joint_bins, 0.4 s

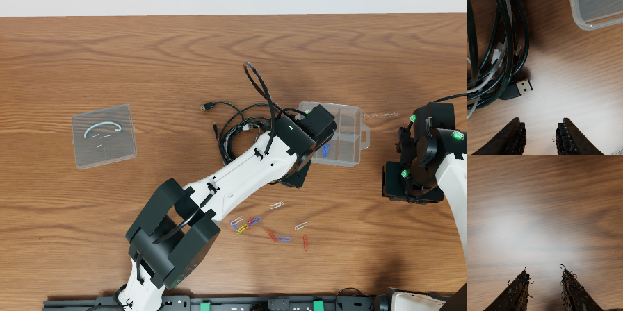R joints -5 84 61 -68 -1 1, 236 -274 111, -2 0 -100, -14 -99 0, 17. L joints -48 118 93 -60 -5 -24, 295 -40 73, 12 1 -99, -37 -93 -5, 17. Camera 41 30 897, 34 3 -94, 1 -100 -3

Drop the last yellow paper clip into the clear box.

128 128 128 128 128 128 53 126 95 73 144 133 153 54
